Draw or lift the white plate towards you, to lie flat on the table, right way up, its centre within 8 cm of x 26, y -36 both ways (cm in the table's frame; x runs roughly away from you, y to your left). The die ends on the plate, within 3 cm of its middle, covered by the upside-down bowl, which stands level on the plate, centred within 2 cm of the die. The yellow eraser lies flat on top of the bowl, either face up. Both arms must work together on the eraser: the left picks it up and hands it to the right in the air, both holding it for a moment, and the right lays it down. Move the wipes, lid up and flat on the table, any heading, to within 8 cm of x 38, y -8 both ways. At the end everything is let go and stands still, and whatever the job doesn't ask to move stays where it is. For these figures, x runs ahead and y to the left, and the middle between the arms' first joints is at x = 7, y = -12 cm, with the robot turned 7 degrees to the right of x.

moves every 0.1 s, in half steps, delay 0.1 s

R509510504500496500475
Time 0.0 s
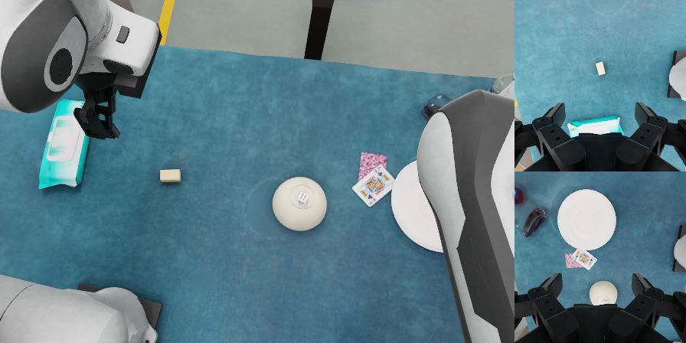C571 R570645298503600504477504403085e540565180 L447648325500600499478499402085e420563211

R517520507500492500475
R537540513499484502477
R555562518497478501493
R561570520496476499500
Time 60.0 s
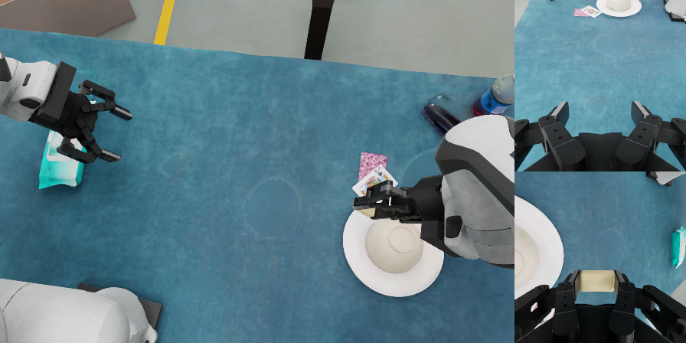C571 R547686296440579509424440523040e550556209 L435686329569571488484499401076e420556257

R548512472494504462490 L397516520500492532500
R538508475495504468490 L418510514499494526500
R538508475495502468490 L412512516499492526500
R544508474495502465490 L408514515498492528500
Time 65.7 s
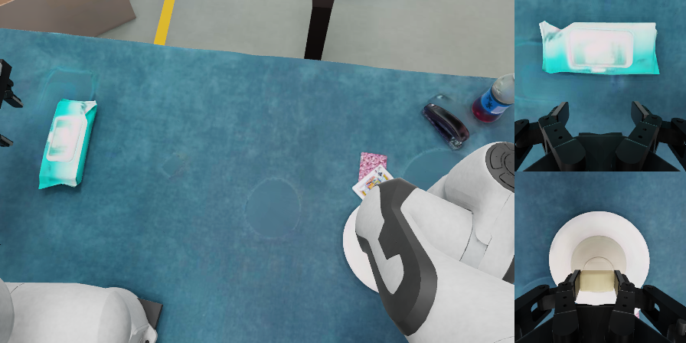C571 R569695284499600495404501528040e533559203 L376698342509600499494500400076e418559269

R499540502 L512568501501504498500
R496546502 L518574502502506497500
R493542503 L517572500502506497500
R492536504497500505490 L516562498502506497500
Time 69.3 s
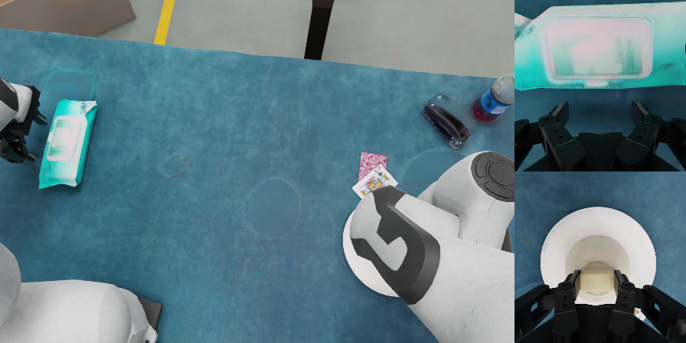C571 R568703284499600494404500528044e538557213 L379718341510600499490500401076e418566287

R501498498500498500516
hold
hold
hold
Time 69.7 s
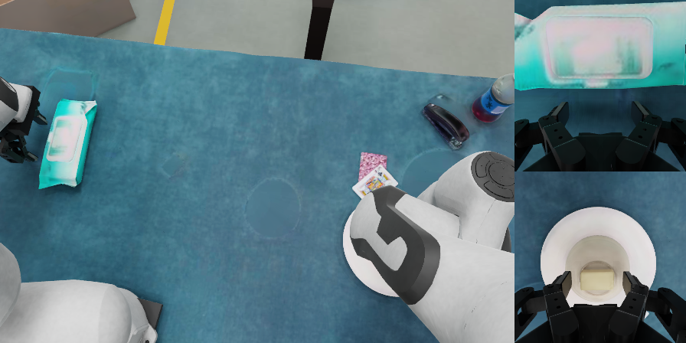C571 R568703284499600494404500528063e538557213 L379718341510600499490500401076e418566287

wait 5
R501482498 L507500500
R501468498 L514500500
R501438503 L526500501
R501412506 L539500500
R502400508 L546500500
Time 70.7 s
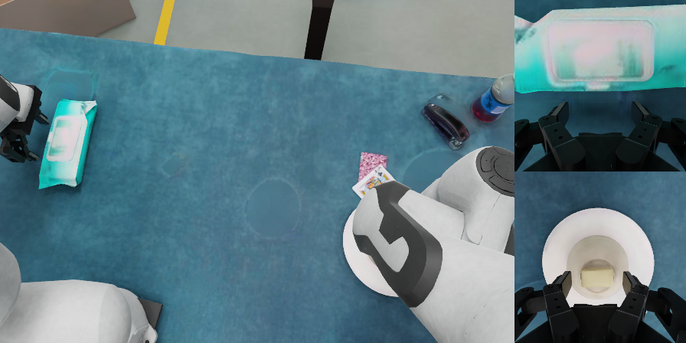C571 R568700285498600493404500527063e536557210 L380718342510599499489501401076e418566287

R501394513 L561498495499500502500
R500394514 L573496492499502502500
R498410513 L574494490
R497428512 L589492486498504499500
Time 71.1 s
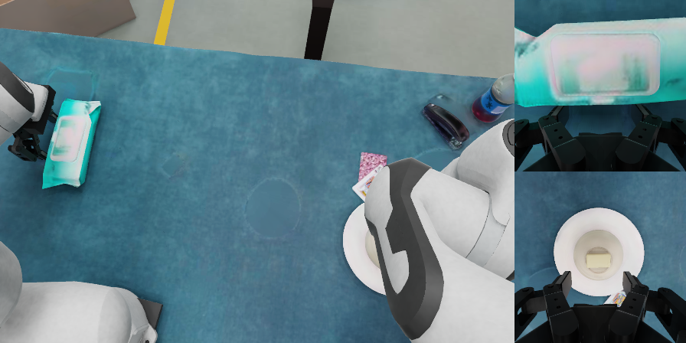C571 R569686287499600494404500527063e530560199 L386719343509600499487500401076e420566287

R496444509 L599488482498506499500
R495466504 L580486482
R494482498 L586484481500504500500
R493492496 L591484477500506500500
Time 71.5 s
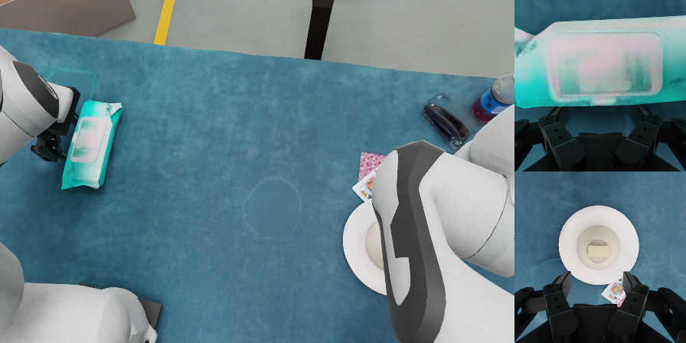C571 R570678290499600495404501526063e527562194 L397720342509600498483499401076e424566286

R494496494 L572484479
R494496494 L581486477500504500500
R494496494e487506494 L587486474500506500500
R494496494e487506494 L569486477
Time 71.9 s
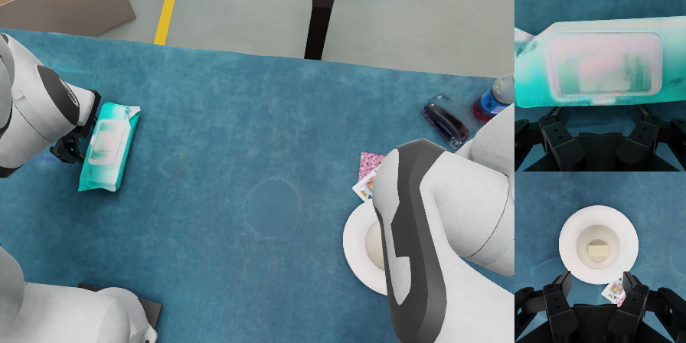C571 R570677290499600495404500526063e527562194 L407720341509600497480499402076e426564284

R494496494 L580486474500506500500
R493496496 L587484472500506500500
R492494494 L570484475
R492494497 L579484472500504500500
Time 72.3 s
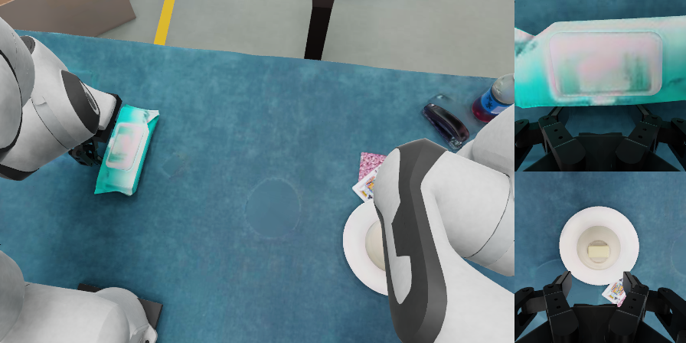C571 R570677289499600494404501527063e527562194 L417720340509600497476499403076e429564283

R492494497 L585486471502506501500
R494494498 L568486474
R494496498 L576486469500504500500
R494496498 L584486465500506500500
